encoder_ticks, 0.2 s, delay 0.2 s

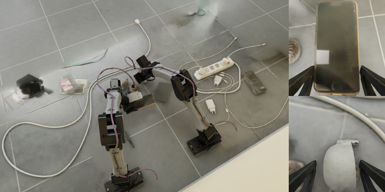R joints 14 141 111 -32 0 0, 563 -111 35, 45 11 -88, 24 -97 0, 70. L joints -19 118 86 -49 33 74, 363 26 95, -6 -56 -83, -100 10 0, 72. Camera -93 178 1090, 43 -20 -88, -43 -90 0
2208,3650,3309,1682,2046,2050,70,1831,3387,3023,1491,2422,2887,72

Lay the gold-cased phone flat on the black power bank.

2204,3602,3371,1566,2036,2028,70,1834,3386,3022,1496,2419,2886,32
